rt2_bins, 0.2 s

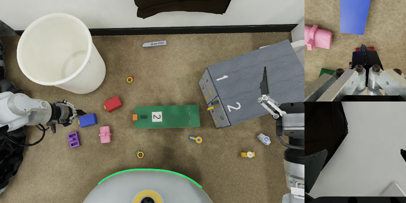R 464 -243 474, 98 13 18, -1 -80 61, 100. L 399 332 89, 11 -31 -95, 93 36 -1, 0. Camera 306 1 860, 19 8 -98, 3 -100 -7

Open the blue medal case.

0 128 128 128 128 128 128 0 115 158 126 109 120 118 255
